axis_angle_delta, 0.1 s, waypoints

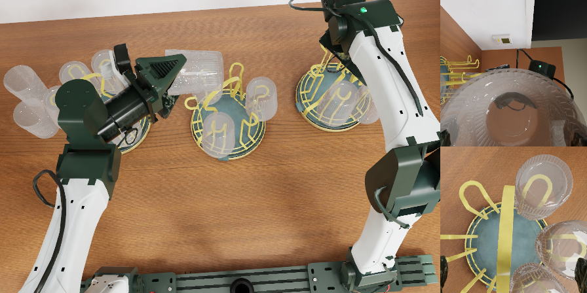R 443 -277 227, 31 -47 -83, -82 -57 1, 92. L 359 92 342, 60 -80 -6, -3 -10 99, 77. Camera 15 32 903, 34 0 -94, -6 -100 -2

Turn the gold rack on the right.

right position: 1.2 -0.8 -0.1; rotation: -0.43 -0.70 -0.56 1.7; gripper: 9.3
left position: -0.1 -1.8 -0.5; rotation: -0.36 0.90 0.24 4.0; gripper: 3.6
